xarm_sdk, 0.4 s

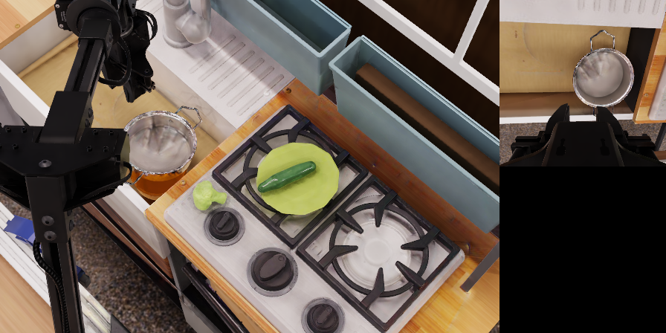R 269 270 67, -12 -11 -99, 6 -99 11, 30. Camera 39 -178 838, 30 31 -90, 72 -70 0
arm.set_servo_cartesian([268.6, 269.6, 66.8, 173.9, 7.0, 2.8])
arm.set_gripper_position(452)

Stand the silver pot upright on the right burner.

arm.set_servo_cartesian([265.1, 281.7, 16.4, 171.6, 8.0, 5.7])
arm.set_gripper_position(455)
